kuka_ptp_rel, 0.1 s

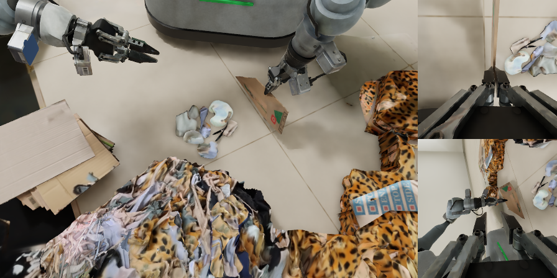R joints 23 31 -114 86 123 -27 -56, 351 -143 307, 0 95 -30, 0 -30 -95, 25. L joints 42 -38 34 -107 -137 5 -60, 280 140 117, 1 -23 -97, 54 -82 19, 3. Camera 731 1 752, -41 -2 -91, -10 99 3

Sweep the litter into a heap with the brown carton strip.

R: GRIP(25.6)
L: PTP_REL {A1 1.17, A2 2.70, A3 -0.49, A4 0.84, A5 0.38, A6 2.80, A7 5.33}
L: GRIP(0.0)
